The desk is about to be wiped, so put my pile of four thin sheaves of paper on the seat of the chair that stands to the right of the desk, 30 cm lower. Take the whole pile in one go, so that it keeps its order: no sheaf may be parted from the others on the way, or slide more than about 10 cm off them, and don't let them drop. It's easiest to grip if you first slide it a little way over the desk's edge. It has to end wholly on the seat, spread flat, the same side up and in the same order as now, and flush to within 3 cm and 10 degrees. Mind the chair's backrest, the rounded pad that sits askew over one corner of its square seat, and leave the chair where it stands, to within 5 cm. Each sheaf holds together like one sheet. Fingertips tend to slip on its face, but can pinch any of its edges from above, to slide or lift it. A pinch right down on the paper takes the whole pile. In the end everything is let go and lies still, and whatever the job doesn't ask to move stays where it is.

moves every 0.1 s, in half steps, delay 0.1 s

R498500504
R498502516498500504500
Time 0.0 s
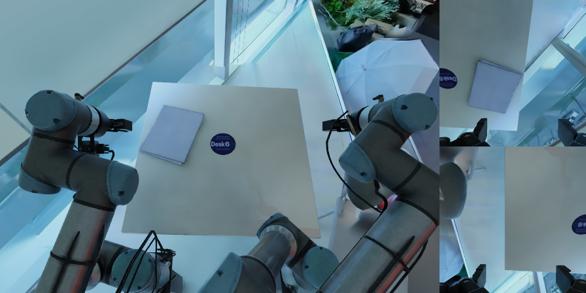C560 R594665365501588548400501500087 L421666363498589546400500497088

R492506537495502509500
R487514562489504513500
R474522591486506518500
R459536621480508522500
R436554650476508523500
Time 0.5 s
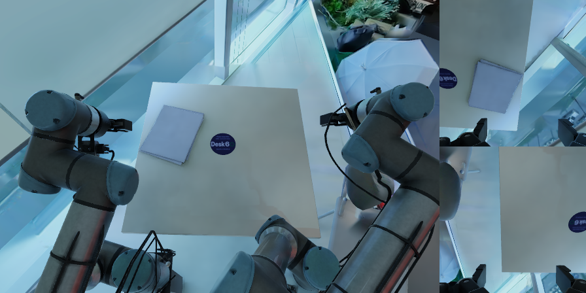C560 R592667371497589545400496502087 L421666363498589546400500497087

R408576675470510523500
R372602695466512522500
R390586655473510515500
R358610662471510513500
R322636662471512509500
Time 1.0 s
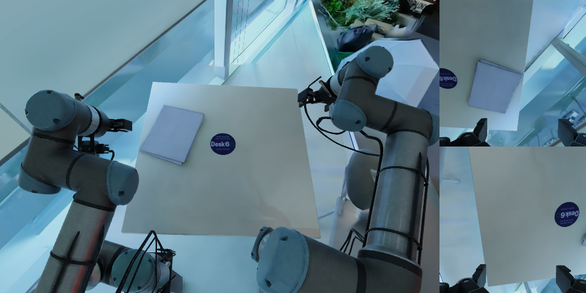C560 R577679398488594531402485509087 L421666363498589546400500497087

R351614629477510507500
R307644631472510503500
R351610592480508502500
R305644595478510498500
R348612567484508498500
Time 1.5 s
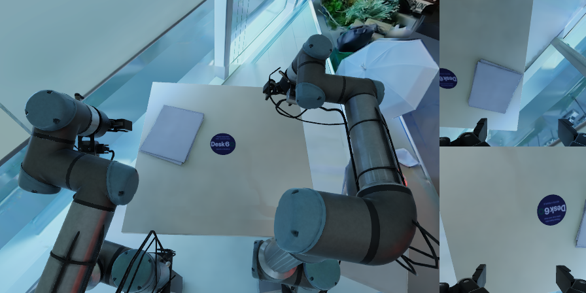C560 R553698417487597518403484516087 L421666363498589546400500497087

R298650568479508496500
R342618547485506496500
R295656542483508494500
R340622527487506495500
R299658518485508492500
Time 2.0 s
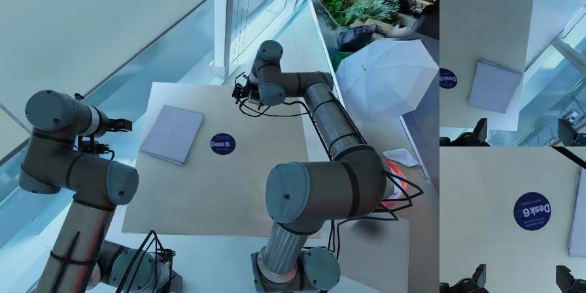C560 R526718425489599510403488521087 L421666363498589546400500497087

R269686501485510490500
R308654494487508491500
R292672478489508489500
R297674463489508487500
R342636467493506491500
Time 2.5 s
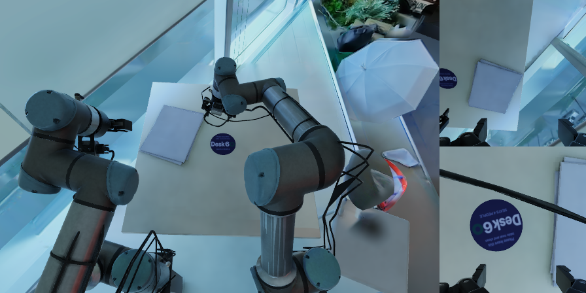C560 R496742425495600503404494526087 L421666363498589546400500497087

R349634458493506491500
R371616458495504490500
R395594463497504492500
R427566474497502494500
R456542485
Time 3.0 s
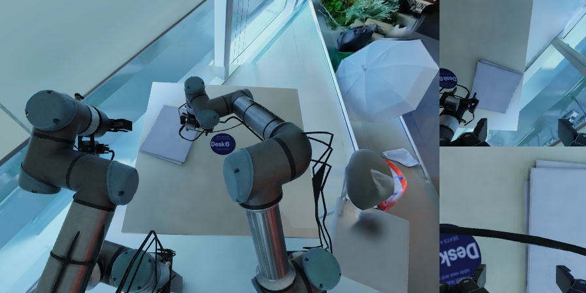C560 R476760419499600500404499529087 L421666363498589546400500497087

R477522492
R488512497
R494506499
R496502500
hold
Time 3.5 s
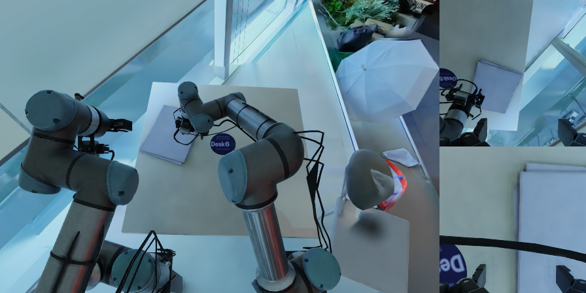C560 R473763418500600500404500529087 L421666363498589546400500497087

hold
hold
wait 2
R502502500500500500460
R502504500500500500460
R502506500500500500460
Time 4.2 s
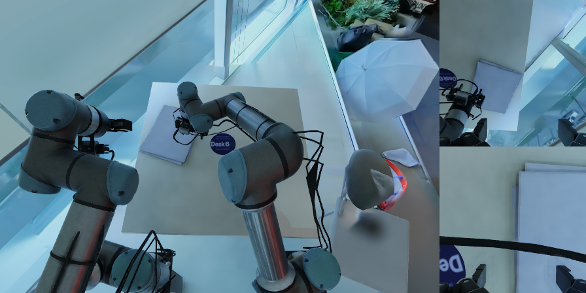C560 R473763418500600500404500529087 L421666363498589546400500497087

R504508500
R504508500500502500468
R504508500500502500482
R504508502
R504508502
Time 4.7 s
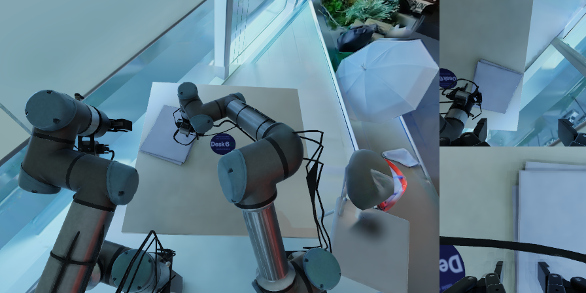C560 R473764418500600500404500529044 L421666363498589546400500497087

R504510502
R504508500
R504510500
R504510500
R506510499
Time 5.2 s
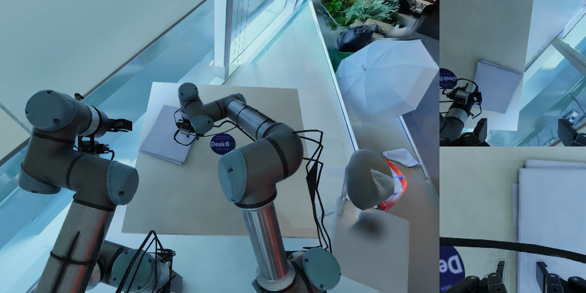C560 R473765419500600500404500530043 L421666363498589546400500497087

R506510501
R504508502
R504508500
R502508500
R502510500
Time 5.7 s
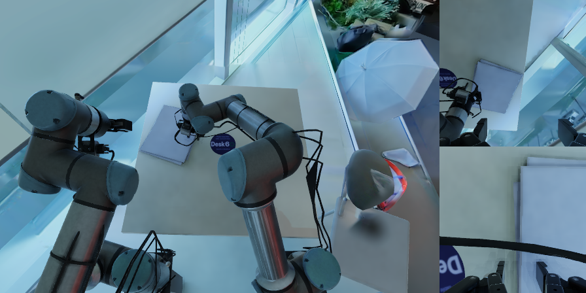C560 R474766419500600500405500530043 L421666363498589546400500497087

R502510500
R502510500
R502510500
R502510500
R502510500
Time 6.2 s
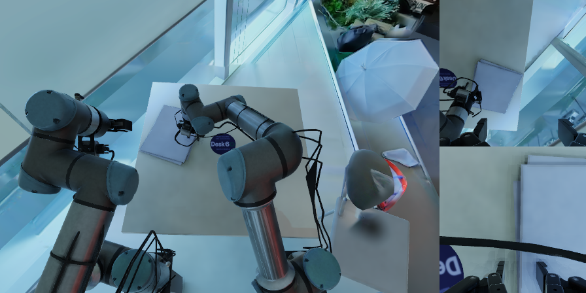C560 R474767419500600500405500530043 L421666363498589546400500497087

R502510500
R502510498
R502510498
R502510498
R502512500
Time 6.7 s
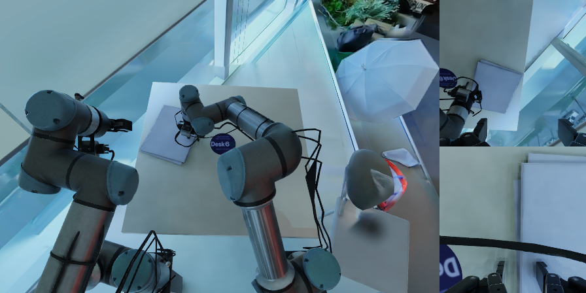C560 R474768419500600500405500530043 L421666363498589546400500497087

R502512500
R500500500
R500500500
R500498500
R500496498
R500496498
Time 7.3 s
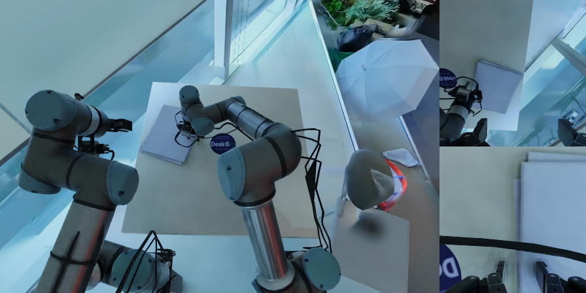C560 R474769419500600500404500530043 L421666363498589546400500497087

hold
hold
R502498500
R504496500
R504496500
R504496500
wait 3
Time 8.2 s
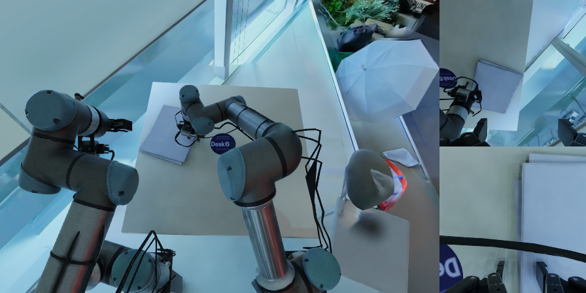C560 R474768419500600500404500530043 L421666363498589546400500497087

hold
hold
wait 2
R498502502500500500460
R498502500500500500460
R498502500500500500460
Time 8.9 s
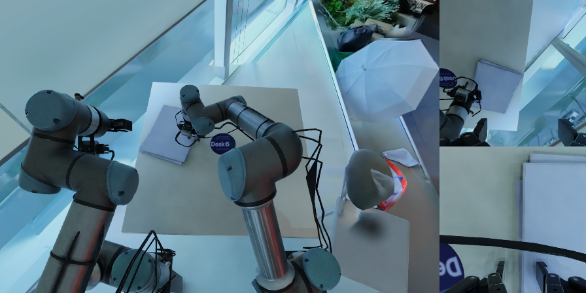C560 R474768419500600500404500530043 L421666363498589546400500497087

hold
R498502500500500500468
R500502500500500500483
R500492500500500500490
R500482500500500500490
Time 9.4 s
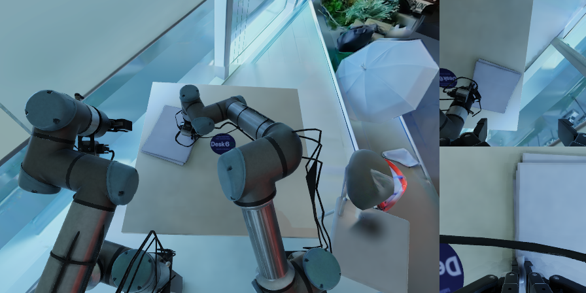C560 R474768419500600500404500530009 L421666363498589546400500497087

R504450498500500500490
R508420497
R519376494
R531346491
R549326487
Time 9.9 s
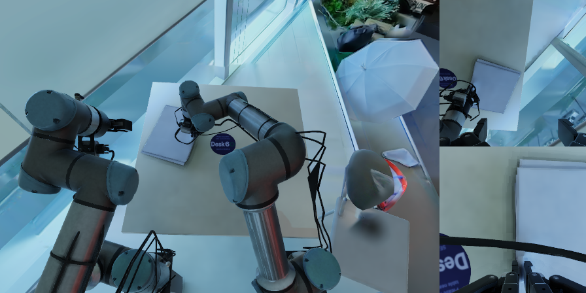C560 R475758418500600500404500530009 L421666363498589546400500497087

R543360487
R553354484
R566354479
R582342475
R568374479
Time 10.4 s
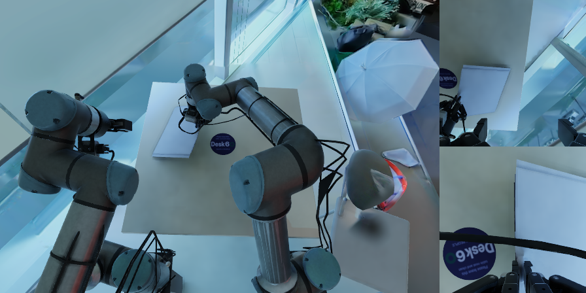C560 R483736416500600500404500530009 L421666363498589546400500497087

R580372473
R591372470
R601368467
R611366464
R601382465
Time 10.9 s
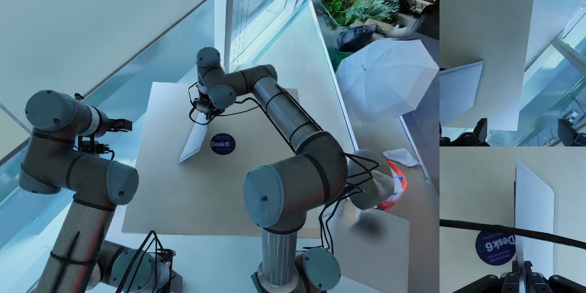C560 R494718413500600500404500530009 L421666363498589546400500497087

R591400468
R566430477
R542456483
R525474489
R513486495
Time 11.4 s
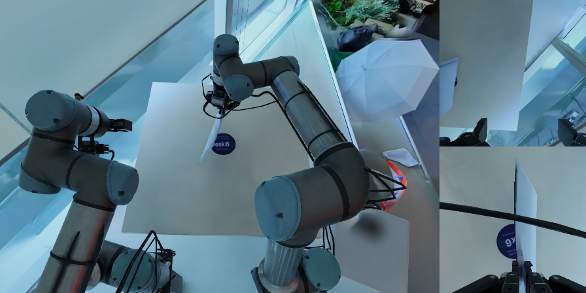C560 R506705409500600500404500530009 L421666363498589546400500497087

R508494495
R502498498
hold
R496504500
R496504502
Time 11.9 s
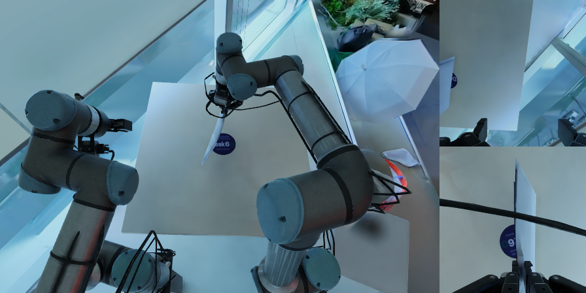C560 R508703408500600500404500530009 L421666363498589546400500497087

R496504502
R496504502
R496504502
hold
hold
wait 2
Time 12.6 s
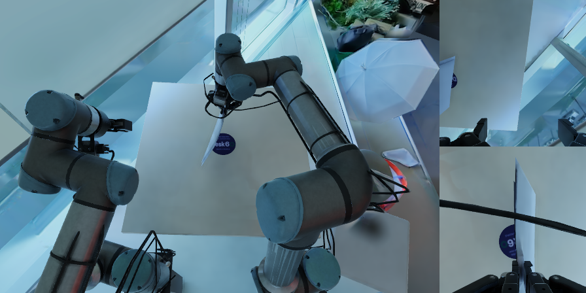C560 R507703409500600500404500530009 L421666363498589546400500497087

hold
R508498503500502500490
R533500511500506500490
R569500523500514500490
R617502538500522500490
R668502546500532500490
R719504553500540500490
R767506550500548500490
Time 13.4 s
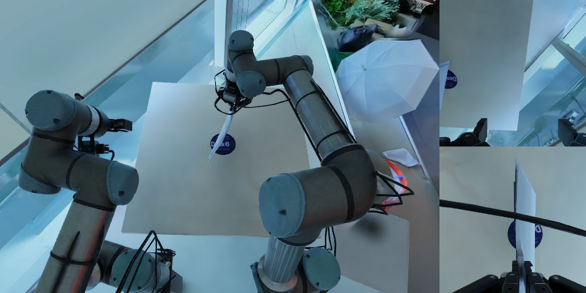C560 R523704414500600500408500539009 L421666363498589546400500497087

R717504535500540500490
R748506524500546500490
R780506508500552500490
R729506502500542500490
R770508483500550500490
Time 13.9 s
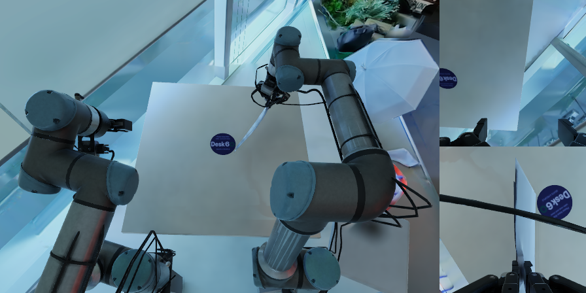C560 R561705419500600500421500561009 L421666363498589546400500497087

R701506480500538500490
R747508459500546500490
R788510431500556500490
R741508438500548500490
R776510406500556500490
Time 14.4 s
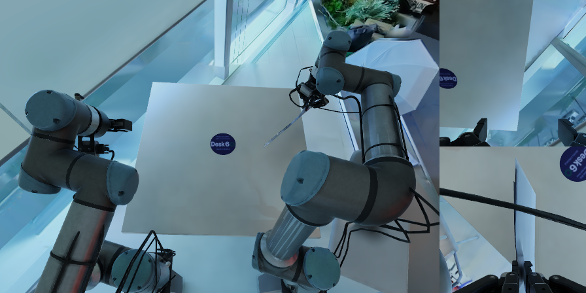C560 R599706414500600500438500578009 L421666363498589546400500497087

R701506424500542500490
R736508390500550500490
R762512351500560500490
R716510372500550500490
R734512334500558500490
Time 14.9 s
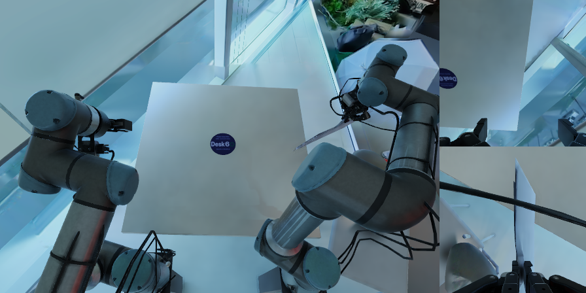C560 R635708399500600500461500592009 L421666363498589546400500497087

R667508371500542500490
R685510335500550500490
R694512302500556500490
R655510335500546500490
R658512304500552500490
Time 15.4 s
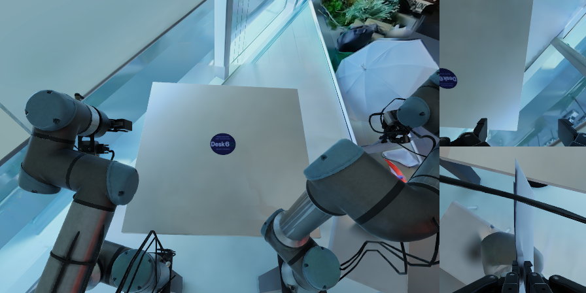C560 R664709375500600500487500599009 L421666363498589546400500497087

R650514285500554500490
R614512327500544500490
R610512309500546500490
R597512302500548500490
R590512293500548500490
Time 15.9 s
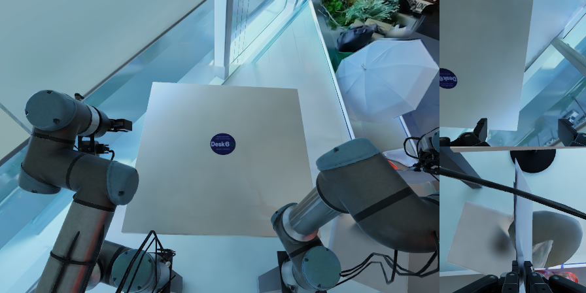C560 R684711347500600500512500599009 L421666363498589546400500497087

R577512297500548500490
R561512314500542500490
R544510346500536500490
R528508386500526500490
R516504428500516500490
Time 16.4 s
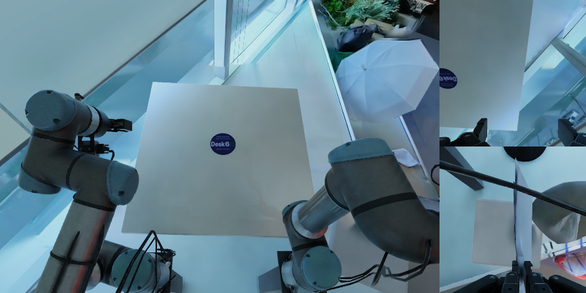C560 R694713320500600500534500594009 L421666363498589546400500497087

R508502459500510500490
R502502478
R499500490
R497500494
hold
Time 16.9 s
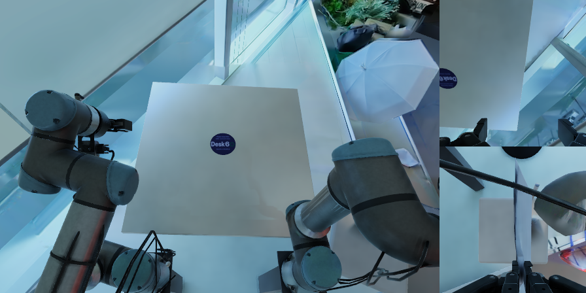C560 R695713315499600500538500593009 L421666363498589546400500497087

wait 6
R506510501
R519540504
R533584507
R547636509
R553686510
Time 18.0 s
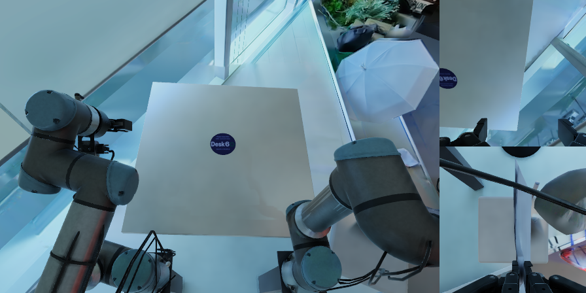C560 R698719315500600500538500593009 L421666363498589546400500497087

R554726512
R541756512
R527704509
R511712509
R495712509
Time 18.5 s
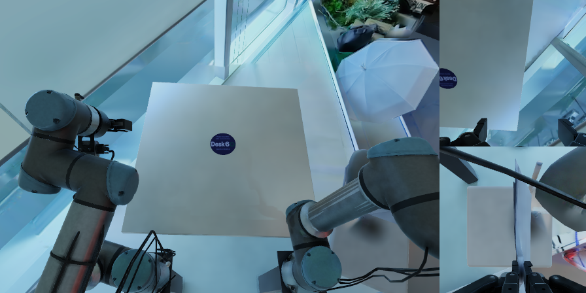C560 R705751316500600500538500593009 L421666363498589546400500497087

R483716506
R472708505
R466680504
R468638503
R476590503
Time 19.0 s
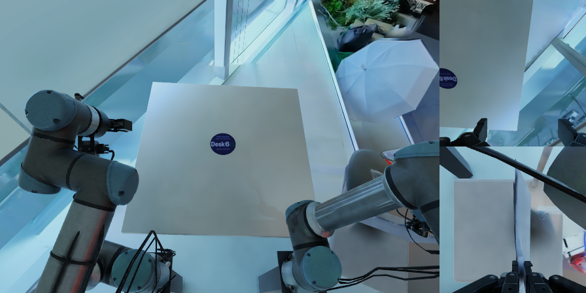C560 R702781317500600500538500593009 L421666363498589546400500497087

R484554502
R490528501
R494514501
R496508500
R498506500
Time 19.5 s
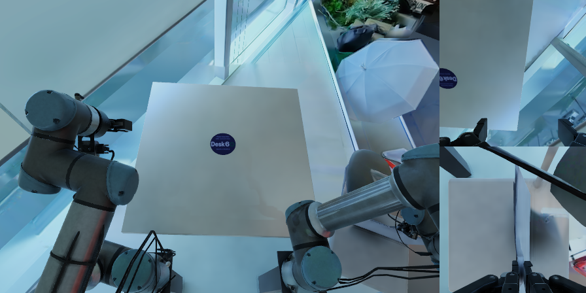C560 R700787317500600500538500593009 L421666363498589546400500497087

R498504500
hold
hold
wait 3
R498510478
R488536423
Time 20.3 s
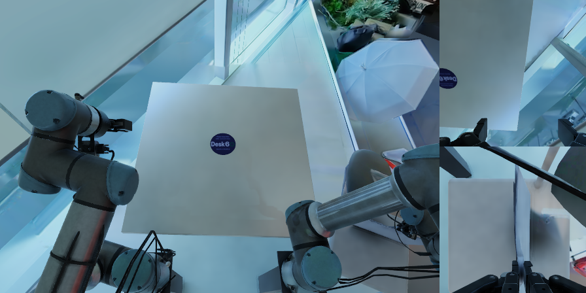C560 R700787317499600500538500593009 L421666363498589546400500497087

R468570351
R437596288
R442582315
R417584304
R404572319
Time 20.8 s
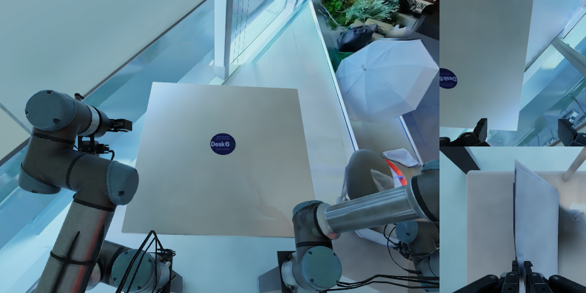C560 R694798293499600500538500593009 L421666363498589546400500497087

R409558349
R430540393
R455524434
R476512466
R488506483
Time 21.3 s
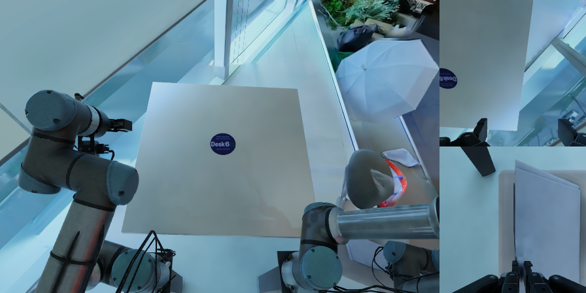C560 R683805275499600500538500593009 L421666363498589546400500497087

R495502492
hold
R504498504
R505498506
R505498508
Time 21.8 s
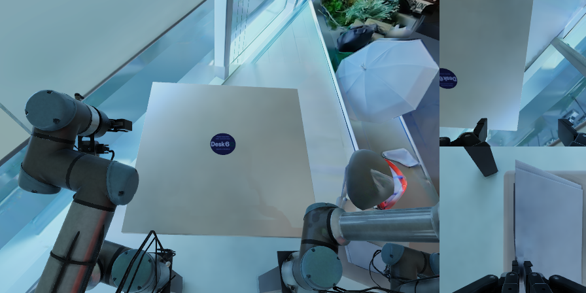C560 R682806274500600500538500593009 L421666363498589546400500497087

R505498506
R504498504
R502498502
hold
hold
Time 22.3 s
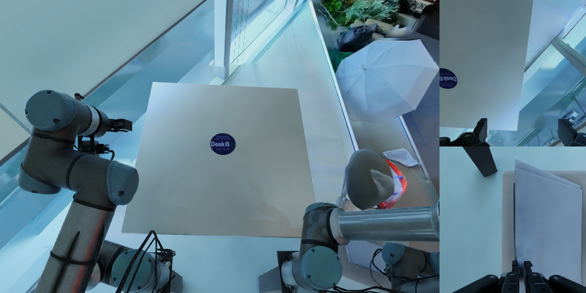C560 R682806275499600500538500593009 L421666363498589546400500497087

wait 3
R502514500
R510550501
R516600502
R517652508
R509688513
R498696516
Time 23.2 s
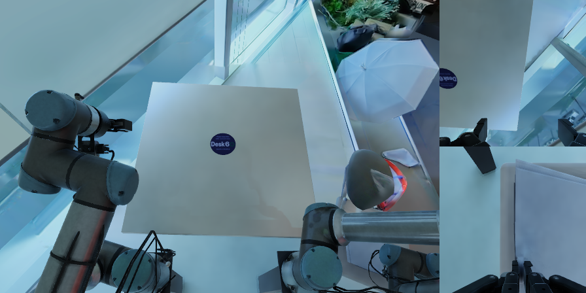C560 R684818275500600500538500593009 L421666363498589546400500497087

R490668517
R489618513
R491574509
R493540507
R496520504
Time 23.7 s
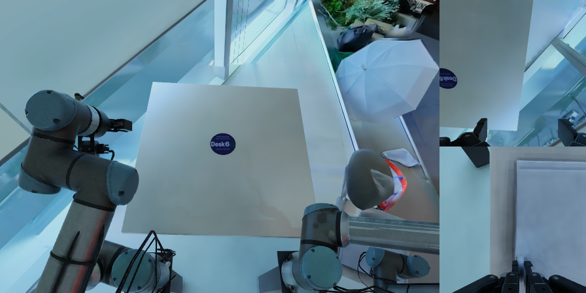C560 R684838276500600500538500593009 L421666363498589546400500497087

R496510502
R498506502
R498504502
hold
hold
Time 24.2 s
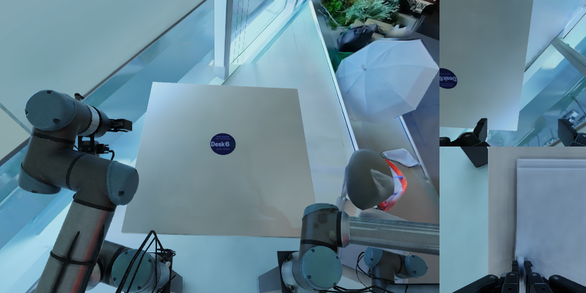C560 R683839277500600500538500593009 L421666363498589546400500497087

hold
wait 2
R500498500500502498540
R500496500500502498540
R500492500500502498540
R500488500500502500540
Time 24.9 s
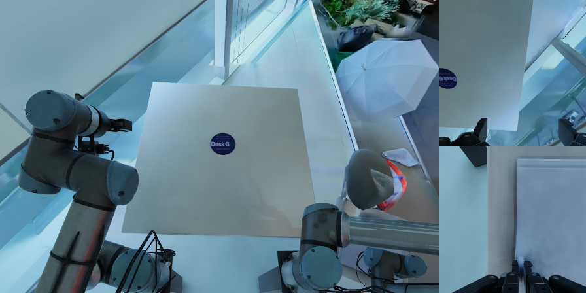C560 R683839277500600500538500592018 L421666363498589546400500497087

R500464500500500500540
R502442500500500500540
R503402506500500500540
R505368510500500500538
R508340517500500500531
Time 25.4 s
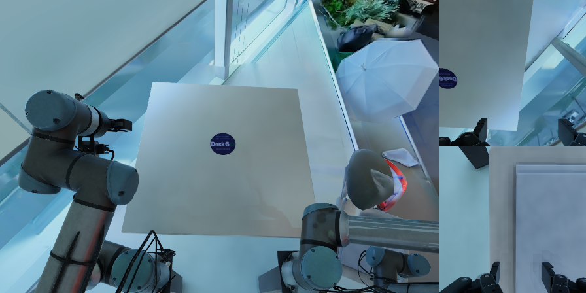C560 R683830277500600500539500592068 L421666363498589546400500497087

R511322525500500500519
R506360521
R509356527
R509354531
R512356535
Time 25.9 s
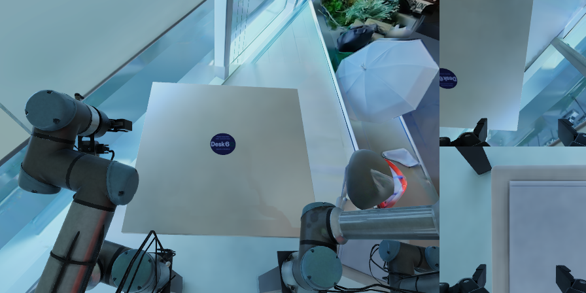C560 R685807281500600500539500592087 L421666363498589546400500497087

R514360537
R509396529
R508430519
R505460510
R503480506
